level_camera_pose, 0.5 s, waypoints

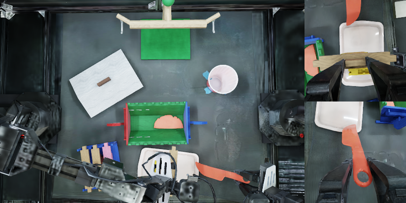R 250 761 -187, -62 76 19, 1 -24 97, 21. L 45 742 -172, 44 90 -4, -9 0 -100, 33. Camera 900, -2 100 7, 100 2 0
R563690203438576519501476597021 L511685207544590496491500400033

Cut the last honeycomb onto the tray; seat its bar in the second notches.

R568700195414548518508478597000 L516695200545589495490500400000
